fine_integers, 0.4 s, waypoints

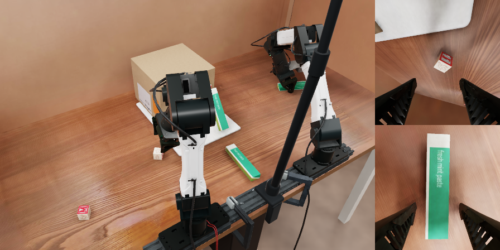R 395 -485 18, -19 -38 -91, -92 39 3, 80. L 315 195 75, 29 30 -91, -95 20 -24, 70. Camera -428 527 844, 65 -39 -65, -52 -86 -1
39539,-48518,1758,15189,-22896,3043,8044,31513,19458,7475,-17600,20662,520,6971

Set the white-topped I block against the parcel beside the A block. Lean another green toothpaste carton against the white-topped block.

39539,-48523,1767,15187,-22893,3047,8044,31898,19463,6303,-12998,24697,2414,6946
